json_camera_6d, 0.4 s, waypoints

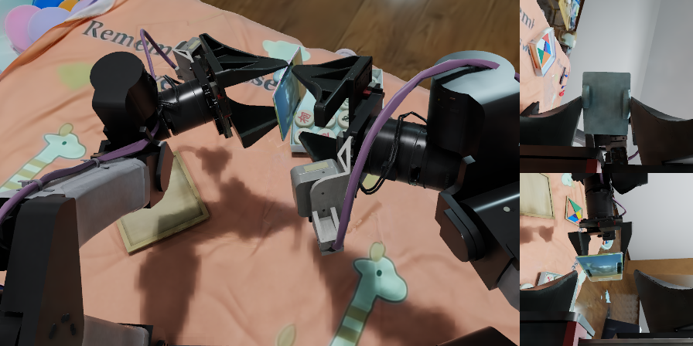R 49 -72 503, -85 -24 46, -14 -75 -65, 86. L 25 -104 553, 92 -38 11, -19 -67 -71, 69. Camera 718, -8 -42 -91
{"right": {"position": [0.049, -0.072, 0.503], "rotation": [-0.501, 0.617, -0.607, -0.136, -0.749, -0.649], "gripper": 0.086}, "left": {"position": [0.025, -0.104, 0.553], "rotation": [-0.344, -0.634, 0.693, -0.192, -0.675, -0.713], "gripper": 0.069}}

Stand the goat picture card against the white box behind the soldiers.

{"right": {"position": [0.052, -0.068, 0.509], "rotation": [-0.516, 0.692, -0.504, -0.204, -0.671, -0.713], "gripper": 0.087}, "left": {"position": [0.025, -0.104, 0.553], "rotation": [-0.343, -0.634, 0.693, -0.192, -0.675, -0.712], "gripper": 0.062}}
